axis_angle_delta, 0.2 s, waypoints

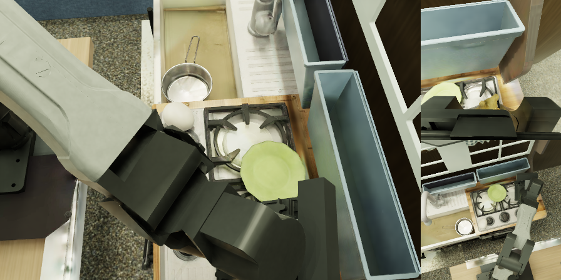R 366 -226 40, 62 -10 -78, -18 -98 -1, 45. Camera 303 -299 524, 2 45 -89, 100 -8 -1

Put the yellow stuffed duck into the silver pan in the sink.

position: 0.0 0.0 0.0; rotation: -0.68 0.38 -0.63 0.4; gripper: 3.2
